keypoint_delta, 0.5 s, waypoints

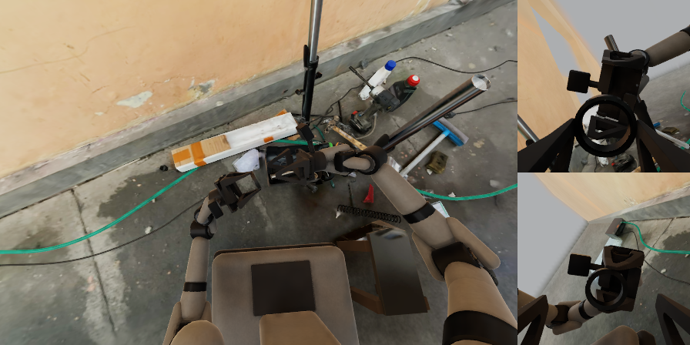R 68 533 169, -98 -2 -21, -14 80 58, 89. L 7 557 139, 84 -44 30, 49 41 -77, 50. Camera 946, 4 96 29, 100 -4 0

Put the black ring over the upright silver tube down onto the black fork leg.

R500500500500495498498502503 L507493505477479531518514466
